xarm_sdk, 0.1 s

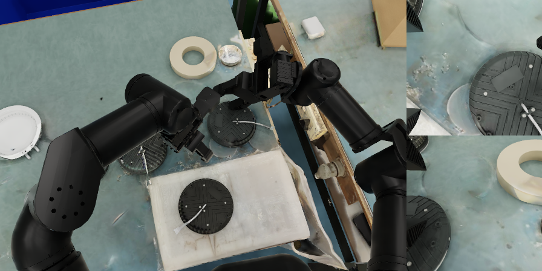R 567 -100 57, 20 55 -81, -27 -76 -59, 62. L 457 17 25, 8 -9 -99, -77 -63 0, 94. Camera 155 54 889, 36 -9 -93, -23 -97 0
right.set_servo_cartesian([566.6, -99.7, 56.7, -143.9, -0.1, -19.5])
right.set_gripper_position(560)
left.set_servo_cartesian([457.4, 17.4, 24.6, -179.8, -6.8, -50.7])
left.set_gripper_position(850)

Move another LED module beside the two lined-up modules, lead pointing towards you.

right.set_servo_cartesian([570.7, -113.3, 57.0, -143.9, -0.1, -20.4])
right.set_gripper_position(551)
left.set_servo_cartesian([456.0, -1.5, 24.5, -180.3, -7.3, -49.6])
